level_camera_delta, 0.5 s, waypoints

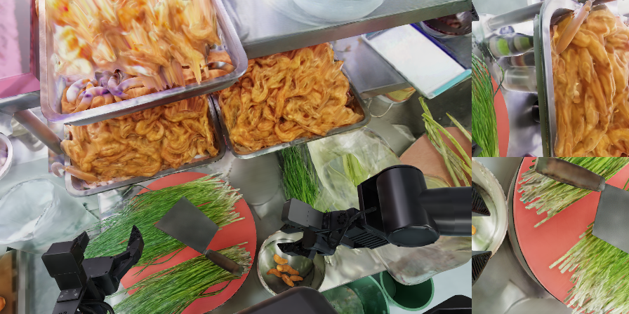R 128 785 155, -43 90 10, 27 2 96, 33. L -279 692 160, -9 57 82, 99 -2 13, 103. Camera 1029, 0 90 44, 100 0 0

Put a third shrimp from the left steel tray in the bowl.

R359384604517482527501
